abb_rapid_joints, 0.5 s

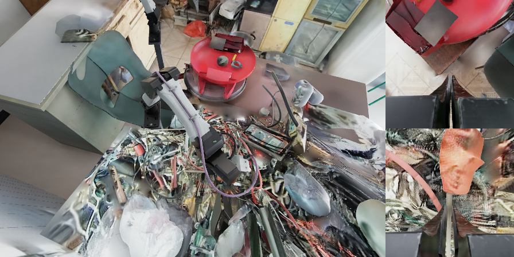R joints -54 120 95 -50 -15 -48, 273 -656 67, 36 -5 -93, -8 -100 3, 7. L joints -18 67 66 -44 34 40, 265 141 246, 38 -71 -59, -92 -36 -16, 0. Camera 171 -829 810, 3 45 -89, 100 -7 0
T_ROB_R: MoveAbsJ [-54.3,119.7,95.2,-50.1,-15.2,-47.7], vmax, fine, tool0;
T_ROB_R: g_MoveTo 7.1;
T_ROB_L: MoveAbsJ [-18.4,66.8,66.0,-44.1,33.8,40.3], vmax, fine, tool0;
T_ROB_L: g_MoveTo 0.0;

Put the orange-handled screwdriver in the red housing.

T_ROB_R: MoveAbsJ [-45.8,98.0,97.6,-71.8,-28.4,-62.7], vmax, fine, tool0;
T_ROB_R: g_MoveTo 0.0;
